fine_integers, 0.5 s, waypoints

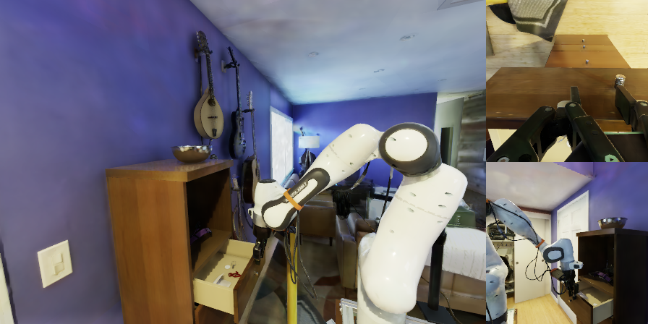R 404 -113 199, 16 -4 -99, -6 100 -5, 40. Camera 121 604 702, 43 -90 -12, -90 -42 -4
40444,-11348,19865,-994,29847,-690,3978

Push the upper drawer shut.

50224,-11123,19563,-855,29440,-738,3990
